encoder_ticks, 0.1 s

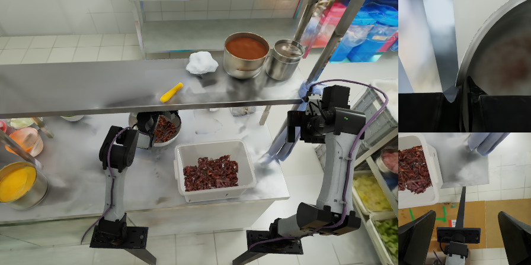R joints -10 85 111 -87 -6 -9, 277 -339 450, 51 1 -86, 0 -100 -2, 87. L joints -9 131 69 74 1 96, 598 234 317, 96 -17 21, 23 6 -97, 4. Camera -162 16 1117, 56 -1 -83, 2 -100 3
1932,3011,3316,1063,1980,1948,87,1940,3542,2835,2895,2056,3138,4

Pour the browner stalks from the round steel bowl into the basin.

1932,3011,3316,1063,1980,1948,87,1929,3531,2825,2946,2040,3232,0
